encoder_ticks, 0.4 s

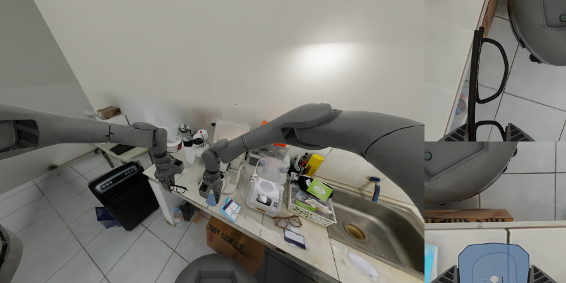R joints 42 -10 -125 -89 12 -13 55, 448 27 56, 1 0 -100, 47 88 0, 58. L joints -52 60 124 -115 -16 39 -59, 465 257 136, 0 0 -100, -98 19 0, 29. Base. Camera 51 24 712, 84 1 -54, 1 -100 0
2527,1931,631,1038,2180,1904,2671,58,1452,2731,3458,742,1862,2489,1378,29,0,0,2048

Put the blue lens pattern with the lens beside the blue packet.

2480,1962,625,1108,2166,1927,2661,53,1432,2724,3484,747,1848,2482,1389,25,0,0,2048
